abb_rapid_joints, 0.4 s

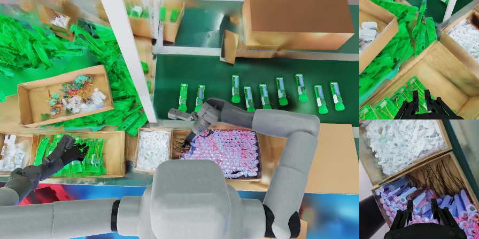R joints 83 27 -110 -96 103 56 3, 286 17 115, -27 34 -90, 82 -40 -40, 32. L joints -8 123 76 -110 -77 -33 -27, 246 447 177, 59 -41 -70, -58 -82 0, 12. Camera 62 32 1210, 29 1 -96, 3 -100 0
T_ROB_R: MoveAbsJ [83.1,26.5,-109.8,-95.5,102.7,56.3,3.5], vmax, fine, tool0;
T_ROB_R: g_MoveTo 32.0;
T_ROB_L: MoveAbsJ [-7.7,122.6,76.2,-110.0,-76.7,-32.6,-26.6], vmax, fine, tool0;
T_ROB_L: g_MoveTo 11.9;

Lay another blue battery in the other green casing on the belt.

T_ROB_R: MoveAbsJ [85.1,4.4,-121.9,-73.5,80.0,55.4,51.8], vmax, fine, tool0;
T_ROB_R: g_MoveTo 22.1;
T_ROB_L: g_MoveTo 11.6;
